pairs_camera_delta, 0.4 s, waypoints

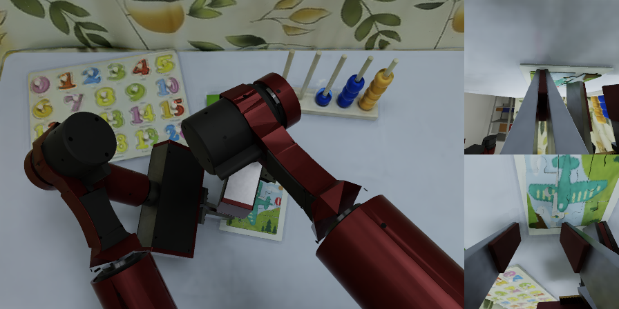R 8 40 652, -12 32 94, -25 91 -34, 47. L -13 101 639, 69 31 65, 10 -94 34, 0. Camera 655, 3 -35 -94

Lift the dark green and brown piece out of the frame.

R: position x=+3 y=+3 z=+0 rotation rx=-0.2 ry=+3.0 rz=-0.1 grip=+1 | L: position x=+0 y=+0 z=+0
